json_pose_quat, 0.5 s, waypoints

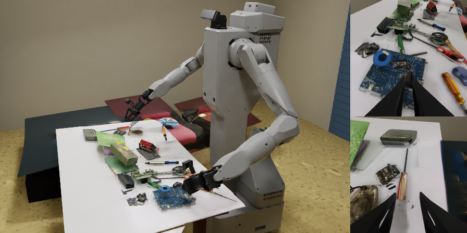R 517 -481 73, 74 6 -67, 9 -100 1, 49. L 482 471 73, 26 -78 -57, -94 -33 3, 15. Camera 991 1686 888, -33 -88 -34, -93 36 0
{"right": {"position": [0.517, -0.481, 0.073], "rotation": [0.014, -0.912, -0.044, -0.407], "gripper": 0.049}, "left": {"position": [0.482, 0.471, 0.073], "rotation": [0.282, 0.727, -0.505, 0.371], "gripper": 0.015}}

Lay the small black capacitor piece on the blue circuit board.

{"right": {"position": [0.517, -0.476, 0.066], "rotation": [0.016, -0.913, -0.039, -0.407]}, "left": {"position": [0.482, 0.471, 0.069], "rotation": [0.282, 0.725, -0.506, 0.372], "gripper": 0.000}}
